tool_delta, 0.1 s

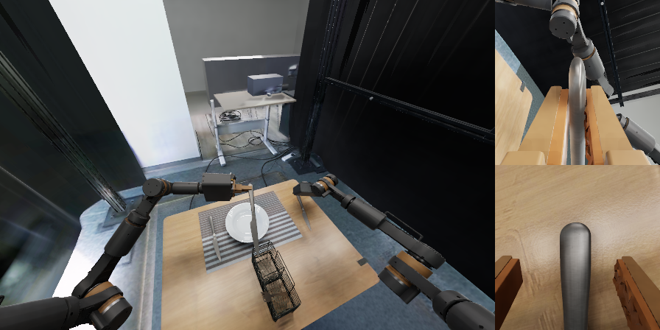R 296 700 585, -14 87 47, 99 13 4, 39. L 1 422 378, 99 9 7, 11 -95 -30, 6. Base. Camera 741, 0 64 77, 100 0 0

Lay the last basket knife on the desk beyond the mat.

R502500491500500500501 L500500500500500500494 B500500500
